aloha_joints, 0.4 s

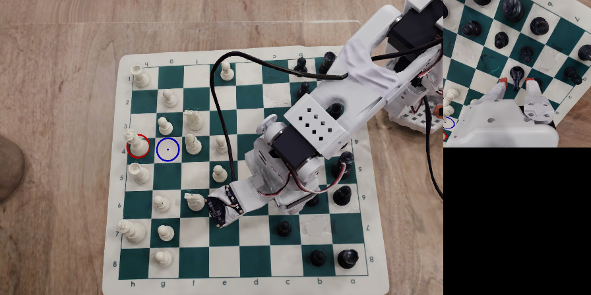R joints -38 15 6 70 79, 171 135 40, 2 -2 -100, -41 91 -2, 24. Camera 201 262 558, 8 -35 -93, -100 3 -10
[-0.662, 0.255, 0.097, 1.216, 1.382, 0.20]

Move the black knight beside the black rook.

[-0.705, 0.262, 0.103, 1.184, 1.347, 0.00]
